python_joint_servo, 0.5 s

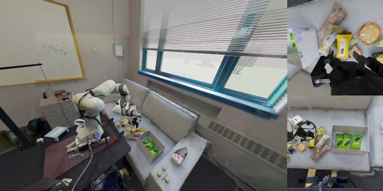R joints 26 74 -15 -102 -4 167 28, 499 42 78, -6 -28 -96, 5 96 -28, 76. Camera -73 -677 1075, 62 64 -45, 74 -67 6
arm.servo_j([0.456, 1.298, -0.258, -1.773, -0.074, 2.914, 0.485])
arm.gripper.move(0.076)

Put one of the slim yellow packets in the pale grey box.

arm.servo_j([0.418, 1.348, -0.233, -1.712, -0.067, 2.892, 0.471])
